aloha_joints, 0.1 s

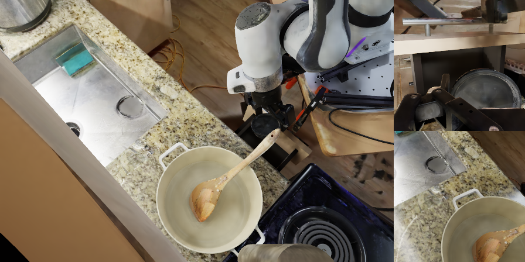R joints -22 34 38 -159 -2 175 -20, 252 203 190, -28 29 -92, -53 75 39, 80. Camera 514 489 911, -6 -37 -93, -99 15 0
[-0.390, 0.598, 0.668, -2.778, -0.034, 3.054, -0.347, 0.98]

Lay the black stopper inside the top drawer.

[-0.314, 0.620, 0.615, -2.775, -0.036, 3.105, -0.336, 0.49]
